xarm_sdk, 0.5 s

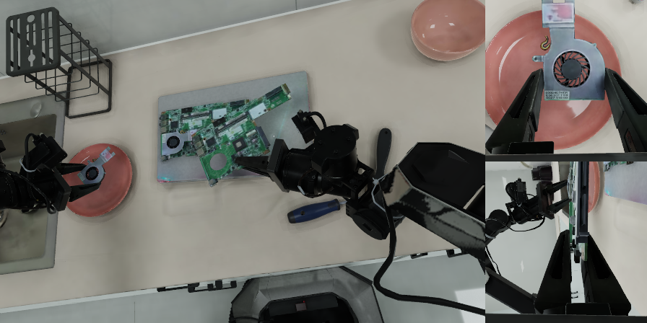R 367 33 131, 42 89 -17, -10 -15 -98, 5. L 425 362 84, 34 -49 -80, -82 -57 0, 51. Camera 143 -42 720, 36 12 -93, -15 -97 -18
right.set_servo_cartesian([367.2, 32.8, 130.8, -100.1, 1.4, -25.3])
right.set_gripper_position(38)
left.set_servo_cartesian([425.1, 362.0, 84.4, 179.7, -36.6, -54.8])
left.set_gripper_position(406)

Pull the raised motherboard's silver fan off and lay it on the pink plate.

right.set_servo_cartesian([367.3, 32.8, 130.9, -100.0, 1.3, -25.4])
right.set_gripper_position(0)
left.set_servo_cartesian([428.0, 388.8, 35.3, 180.2, -35.6, -53.1])
left.set_gripper_position(76)
